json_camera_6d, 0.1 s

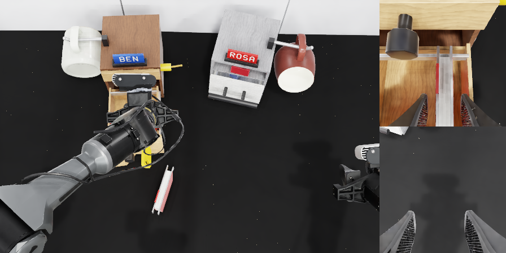R 305 78 727, -8 -29 95, 99 -11 5, 44. L -98 -36 887, -3 -19 98, 100 -5 2, 30. Camera 884, 0 -40 -92
{"right": {"position": [0.305, 0.078, 0.727], "rotation": [-0.094, -0.951, -0.295, 0.993, -0.113, 0.046], "gripper": 0.044}, "left": {"position": [-0.098, -0.036, 0.887], "rotation": [-0.041, -0.980, -0.194, 0.999, -0.046, 0.021], "gripper": 0.030}}

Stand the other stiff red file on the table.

{"right": {"position": [0.305, 0.078, 0.727], "rotation": [-0.093, -0.951, -0.295, 0.993, -0.111, 0.047], "gripper": 0.044}, "left": {"position": [-0.097, -0.038, 0.886], "rotation": [-0.040, -0.978, -0.205, 0.999, -0.045, 0.019], "gripper": 0.000}}
